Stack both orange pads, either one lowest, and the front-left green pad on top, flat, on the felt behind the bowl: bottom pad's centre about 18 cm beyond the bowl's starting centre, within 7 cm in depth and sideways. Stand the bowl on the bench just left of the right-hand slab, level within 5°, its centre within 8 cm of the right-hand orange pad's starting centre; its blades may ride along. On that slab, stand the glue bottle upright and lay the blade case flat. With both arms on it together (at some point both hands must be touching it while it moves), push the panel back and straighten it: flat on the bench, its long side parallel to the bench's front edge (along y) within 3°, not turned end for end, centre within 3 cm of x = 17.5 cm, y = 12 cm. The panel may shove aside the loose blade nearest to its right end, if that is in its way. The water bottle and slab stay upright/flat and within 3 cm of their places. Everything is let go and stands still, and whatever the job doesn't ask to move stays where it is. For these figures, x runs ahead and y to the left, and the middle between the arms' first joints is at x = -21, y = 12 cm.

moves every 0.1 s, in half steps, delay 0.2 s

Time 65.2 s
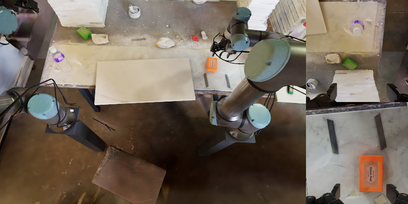C567 R605735427499600501401499512083 L366652424502587549400500503088

R488504497
R494504496
R498504498
R500504498
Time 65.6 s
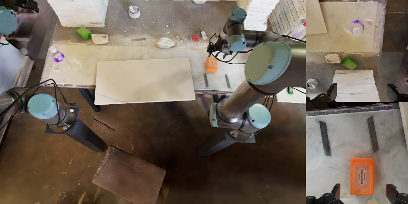C567 R602735426499600501401499512083 L366652424502587549400500503088

hold
hold
hold
hold
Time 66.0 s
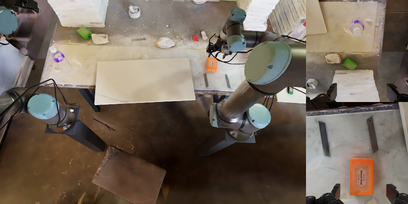C567 R602735426499600501401499512083 L366652424502587549400500503088

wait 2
R500510500
R500522500
R500534500
R500542500
R498546500
R498542500
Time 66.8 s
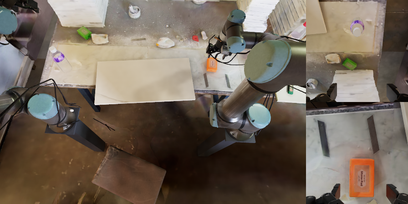C567 R602738426499600501401499512083 L366652424502587549400500503088

R498542500
R498544500
R498546498
R498546498
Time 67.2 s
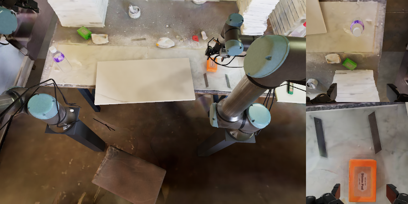C567 R602743426499600501401499512083 L366652424502587549400500503088

R498544498
R498540498
R498532500
R498528500
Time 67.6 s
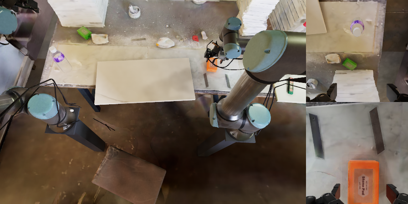C567 R602749426499600501401499512083 L366652424502587549400500503088

R498526500
R498522500
R498520498
R498518498
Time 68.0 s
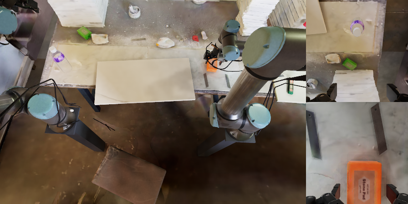C567 R602752426499600501401499512083 L366652424502587549400500503088

R498514498500502500460
R498508500500502500460
R498506500500500500460
hold
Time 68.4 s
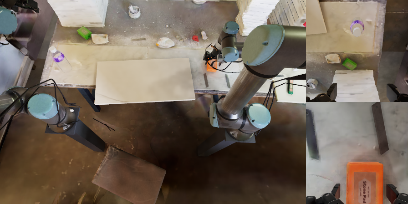C567 R602754426499600501401499512083 L366652424502587549400500503088

R498502500500500500460
R498500500500500500460
R498500500500500500460
R498500500500500500460
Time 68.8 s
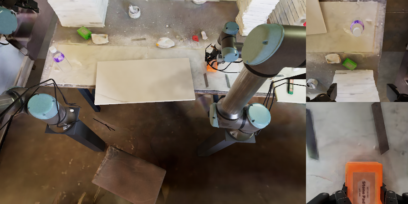C567 R602754426499600501401499512056 L366652424502587549400500503088

R500500500500500500460
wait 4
R500488500
R500476500
R500464500
R500454502
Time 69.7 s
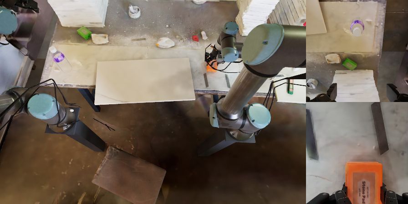C567 R602754425499600501401499512056 L366652424502587549400500503088

R500460502
R500470502
R500480502
R500488502
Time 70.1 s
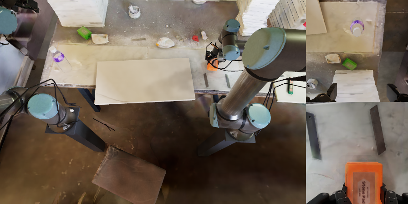C567 R602750425499600501401499512056 L366652424502587549400500503088

R500494502
R500496502
hold
hold
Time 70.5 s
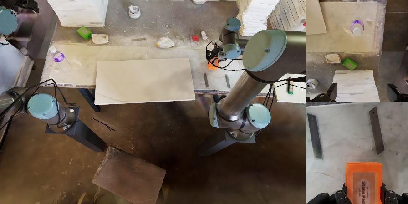C567 R602748426499600501401499512056 L366652424502587549400500503088

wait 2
R505500514
R522492553500498498490
R548484607500496498490
R582478667498494498490
R615476714498490498490
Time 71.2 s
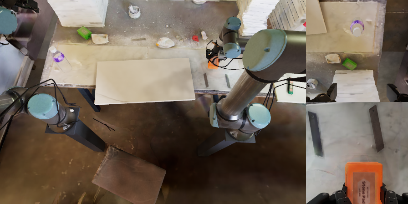C567 R603747429499600501401499512056 L366652424502587549400500503088

R599482678498492500490
R620484694498492500490
R634490695498490500490
R648494698498490500490
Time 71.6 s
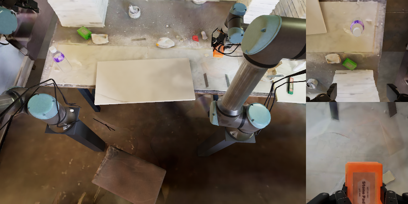C567 R614744452500600501400500508056 L366652424502587549400500503088

R645498682498490500490
R620502642498492500490
R583504594
R552504554
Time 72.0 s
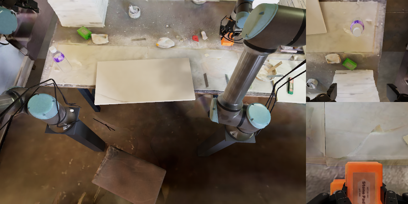C567 R631743475500600500400500504056 L366652424502587549400500503088

R528504526
R515504511
R506504504
R504504502
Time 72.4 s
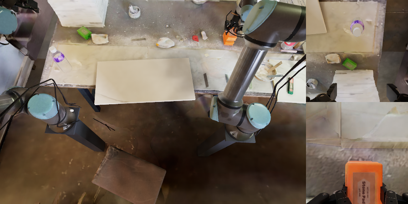C567 R637743482500600500400500503056 L366652424502587549400500503088

R502504500
hold
hold
hold
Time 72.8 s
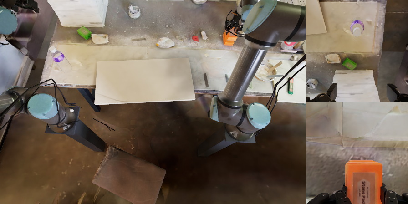C567 R638744482500600500400500503056 L366652424502587549400500503088

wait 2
R498508500
R498516500
R498524500
R498528500
R500526500
R500522500
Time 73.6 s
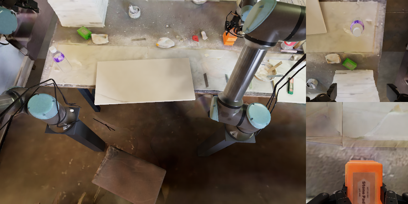C567 R638746482500600500400500503056 L366652424502587549400500503088

R500518500
R500514500
R498510500
R498506500
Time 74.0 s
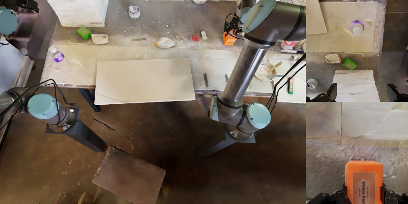C567 R638748482500600500400500503056 L366652424502587549400500503088

R498504500500500500521
R498502500500500500521
R500500500500500500521
R500500500500500500521
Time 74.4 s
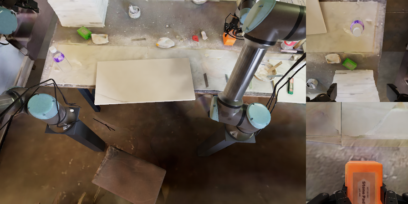C567 R638749482500600500400500503056 L366652424502587549400500503088

R500488500500500500521
R500476500500500500508
R500466498
R500454500500500500507
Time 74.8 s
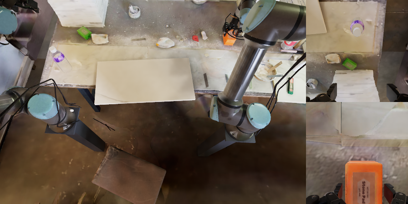C567 R638749482500600499400500503076 L366652424502587549400500503088

R500448502502500500507
R500450502502500500507
R500460502502500500507
R500472502
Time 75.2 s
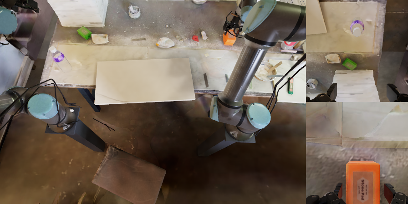C567 R638744482500600499400500503080 L366652424502587549400500503088

R500480502
R500488502
R500490502
R500492502
